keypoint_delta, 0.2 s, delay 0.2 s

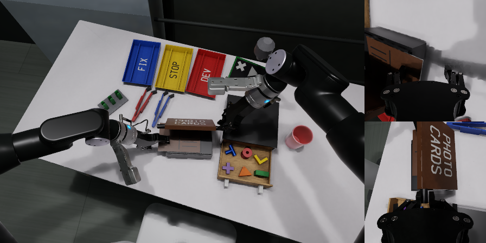R 121 700 266, -48 85 -19, 5 25 97, 12. L -85 808 239, 50 86 7, -85 51 -12, 67. Camera 855, 0 93 37, 100 0 0

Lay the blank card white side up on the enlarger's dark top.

R500502501501501506501499497 L499489499498501499499502500
